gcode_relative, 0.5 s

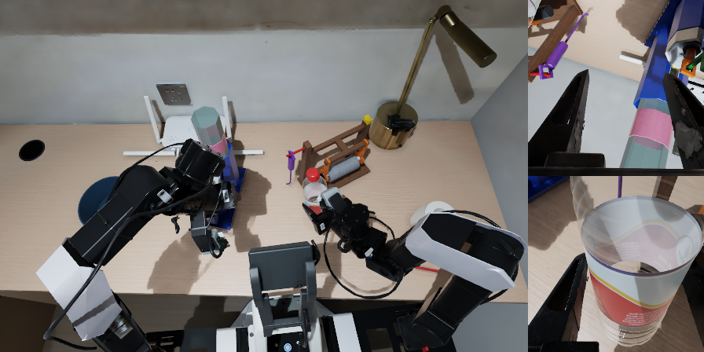R 308 -119 105, 83 39 -40, 44 -90 3, 60. L 275 94 247, 32 -33 -89, 9 94 -32, 49. Camera 1 15 851, 47 -1 -88, -12 -99 -5

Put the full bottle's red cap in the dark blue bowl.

T1 G91 G1 X3.3 Y103.2 Z-6.7 A-15.4 B-11.1 C22.3 S40.4
T2 G91 G1 X-0.7 Y-1.7 Z1.1 A1.1 B-1.4 C-4.2 S50.3
